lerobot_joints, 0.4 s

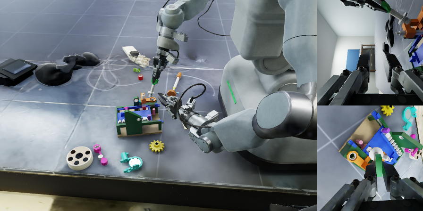R joints -49 41 -19 112 -49 8 -51, 372 -90 196, 29 42 -86, 48 71 51, 11. L joints 43 -38 59 -85 49 7 -52, 349 58 227, 62 -79 0, 0 0 -100, 20. Camera 368 863 873, -1 -76 -65, -100 2 0
{"right_j1.pos": -49.1, "right_j2.pos": 40.7, "right_j3.pos": -18.6, "right_j4.pos": 111.7, "right_j5.pos": -49.1, "right_j6.pos": 7.5, "right_j7.pos": -51.3, "right_grip.pos": 11, "left_j1.pos": 43.4, "left_j2.pos": -38.0, "left_j3.pos": 58.8, "left_j4.pos": -84.6, "left_j5.pos": 49.2, "left_j6.pos": 6.7, "left_j7.pos": -52.0, "left_grip.pos": 20}

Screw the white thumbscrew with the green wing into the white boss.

{"right_j1.pos": -38.0, "right_j2.pos": 50.1, "right_j3.pos": -23.0, "right_j4.pos": 105.4, "right_j5.pos": -47.1, "right_j6.pos": 5.8, "right_j7.pos": -74.3, "right_grip.pos": 0, "left_j1.pos": 43.4, "left_j2.pos": -38.0, "left_j3.pos": 58.8, "left_j4.pos": -84.6, "left_j5.pos": 49.2, "left_j6.pos": 6.7, "left_j7.pos": -52.0, "left_grip.pos": 19}
